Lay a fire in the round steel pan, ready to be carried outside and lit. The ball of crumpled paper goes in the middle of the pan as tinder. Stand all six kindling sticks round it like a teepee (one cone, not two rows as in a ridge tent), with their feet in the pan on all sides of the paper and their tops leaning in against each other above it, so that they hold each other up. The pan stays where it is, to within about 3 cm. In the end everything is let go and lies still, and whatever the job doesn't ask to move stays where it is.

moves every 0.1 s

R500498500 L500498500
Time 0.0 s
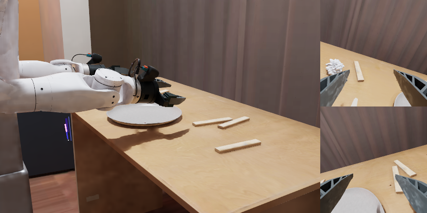C516 R516566522579518558552531420081e398546443 L470566595588509546546467418082e346545525

R500496500 L500497500
R500491500498496497500 L500492500505503501500
R500488500495492493500 L499489500510506502500
R500486499492489489500 L499487500515508503500
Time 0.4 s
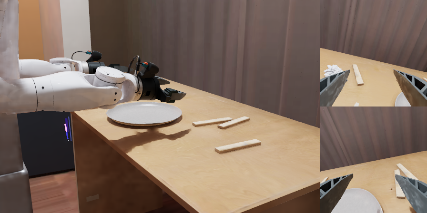C516 R516562523576515564560524423081e400546439 L470563595591507542542476412082e344545529

R500485498491487488500 L499487500517509504500
R501484498491487487500 L499488499518509504500
R502484497491488487500 L499487499518509504500
R501485497491488487500 L499488499517509505500
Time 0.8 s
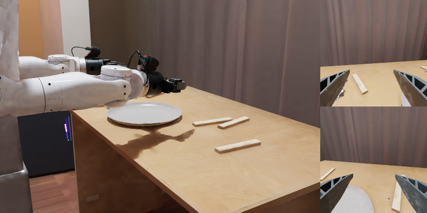C516 R515557522565512575575504434081e408544429 L470558595595503531531502405082e339544537

R501484497491487486500 L499487500518509505500
R501485497491488486500 L499487501518509505500
R502485496491488486500 L498487501518508505500
R501486496490488487500 L498485501518508505500
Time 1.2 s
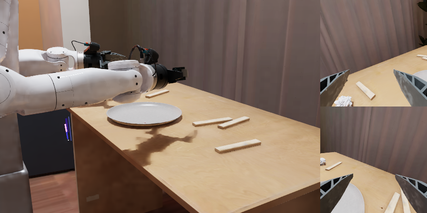C516 R515551521553511584584481450081e416541421 L469553595598504520518528406082e335542547

R502486494490489486500 L498486501518509505500
R501485495490489486500 L498487502518508506500
R501485495490489486500 L498487502518508506500
R501484495490490485500 L497486500518508507500
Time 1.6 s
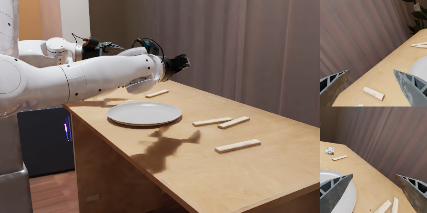C516 R514546520541514590585459468081e425537414 L469548595599509509504552414082e332538556

R501485494490490486500 L497486501518508507500
R500486494490490486500 L497486501517508507500
R501486493489490485500 L497487502517508507500
R500486493489490486500 L496486502517508508500
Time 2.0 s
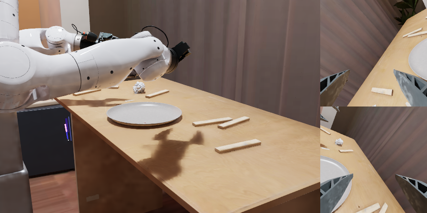C516 R514541517531521593579439487081e432531408 L467543595598518501488570430082e329532566

R501485492489490486500 L496487502517508508500
R501486492488490486500 L496486502517508508500
R501487492488491486500 L496487502517508508500
R500486492488491486500 L496487503517508508500
